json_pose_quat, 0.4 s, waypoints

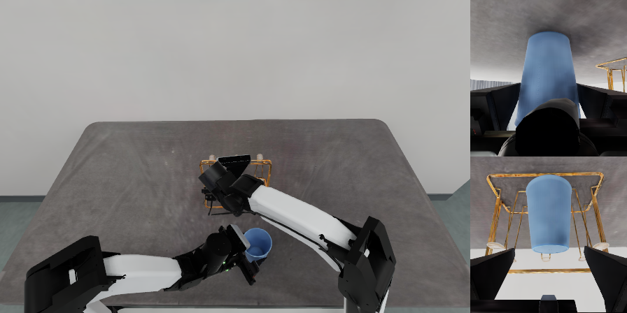R 366 -3 164, 67 1 -74, 0 100 1, 87. L 220 -65 69, 44 -74 -50, 86 51 -1, 74. Camera -49 -24 788, 65 2 -76, 1 -100 -2
{"right": {"position": [0.366, -0.003, 0.164], "rotation": [0.359, 0.004, 0.933, 0.005], "gripper": 0.087}, "left": {"position": [0.220, -0.065, 0.069], "rotation": [0.433, 0.426, 0.755, -0.249], "gripper": 0.074}}

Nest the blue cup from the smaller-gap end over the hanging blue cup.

{"right": {"position": [0.362, -0.005, 0.169], "rotation": [0.359, 0.013, 0.933, 0.018], "gripper": 0.089}, "left": {"gripper": 0.033}}
